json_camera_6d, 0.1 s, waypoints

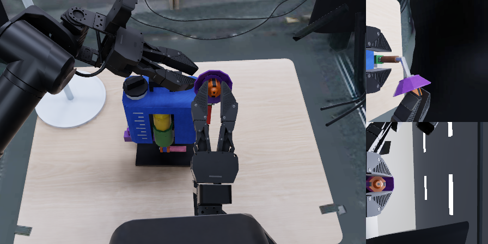R 59 -61 686, 2 -98 19, 100 3 3, 25. L 15 -95 762, 87 28 41, -2 85 -53, 29. Camera 906, 0 -54 -84
{"right": {"position": [0.059, -0.061, 0.686], "rotation": [0.039, -0.184, -0.982, 0.999, 0.030, 0.034], "gripper": 0.025}, "left": {"position": [0.015, -0.095, 0.762], "rotation": [0.491, -0.458, -0.741, -0.018, 0.845, -0.534], "gripper": 0.029}}

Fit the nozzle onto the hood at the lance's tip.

{"right": {"position": [0.059, -0.061, 0.687], "rotation": [0.033, -0.183, -0.983, 0.999, 0.029, 0.028], "gripper": 0.039}, "left": {"position": [0.015, -0.096, 0.764], "rotation": [0.497, -0.457, -0.738, -0.019, 0.844, -0.535], "gripper": 0.030}}
